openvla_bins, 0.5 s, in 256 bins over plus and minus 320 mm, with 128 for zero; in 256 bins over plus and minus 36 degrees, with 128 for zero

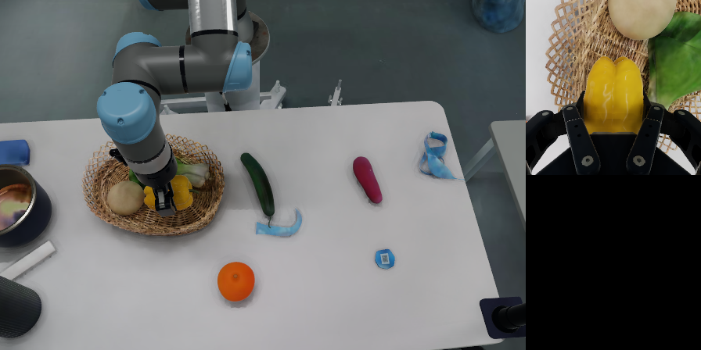R -193 41 850, -1 45 90, -19 -88 44, 62. Camera 856, 0 -46 -89

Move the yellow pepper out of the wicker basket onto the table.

127 128 118 128 128 128 64
